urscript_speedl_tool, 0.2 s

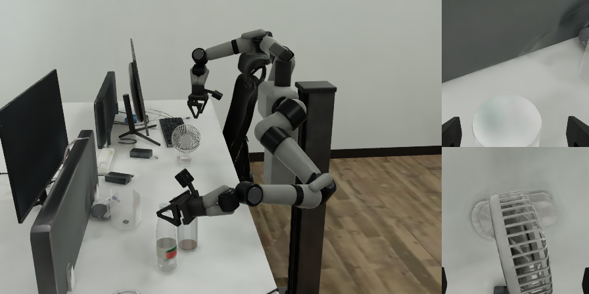R -102 624 2151, -1 100 0, -21 0 -98, 80. L -159 661 1289, -89 27 37, 38 0 92, 62. Base. Camera 864, 0 34 94, 100 0 0

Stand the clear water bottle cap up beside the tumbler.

speedl(in_tool([0.000, 0.000, 0.000, 0.00, 0.00, 0.00]), a=5) # right
rq_move(26) # right
speedl(in_tool([0.025, -0.012, -0.017, 0.04, 0.02, 0.05]), a=5) # left
rq_move(78) # left
set_base([0.000, 0.000, 0.00])
